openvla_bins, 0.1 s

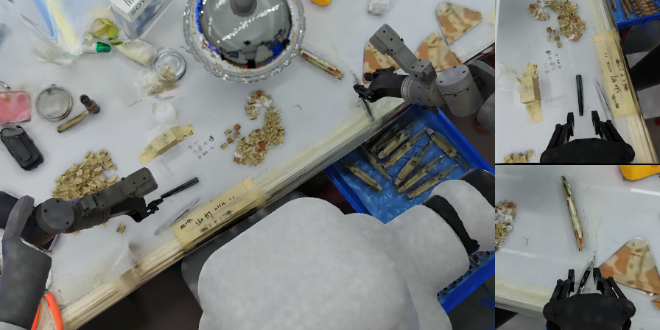R 258 -183 1118, -47 -20 86, 68 -70 21, 31. L -195 61 1052, 56 -14 82, 45 88 -16, 29. Camera 1121, 0 -18 -98

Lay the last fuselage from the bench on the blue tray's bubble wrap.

122 123 129 129 128 122 113 128 128 128 128 128 128 104
